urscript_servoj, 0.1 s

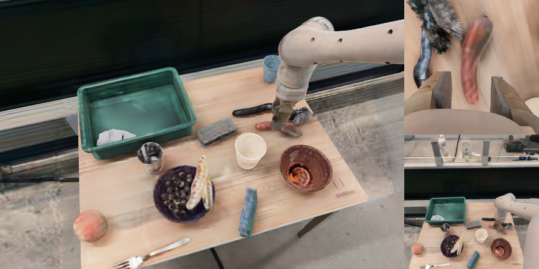R joints -9 49 30 77 -24 60 -39, 601 -222 54, 0 0 -100, -91 42 0, 55. Camera 188 164 736, 53 -18 -83, -32 -95 0
servoj([-0.1541, 0.8478, 0.5159, 1.3433, -0.4192, 1.0434, -0.6822])
rq_move(168)

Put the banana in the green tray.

servoj([-0.1518, 0.8734, 0.5131, 1.3452, -0.4317, 1.0251, -0.6746])
rq_move(167)
